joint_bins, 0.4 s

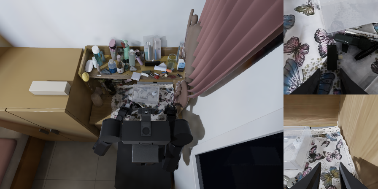R joints 24 -3 -3 -129 3 -2 36, 317 -221 137, 92 -10 -37, -10 -99 0, 30. L joints -9 -20 -24 112 15 7 -56, 329 142 14, 59 -24 -77, -36 -93 2, 32. Camera -193 27 1303, 46 0 -89, 2 -100 1

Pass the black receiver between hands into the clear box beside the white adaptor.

128 128 128 128 128 128 128 76 128 128 128 125 128 127 132 82
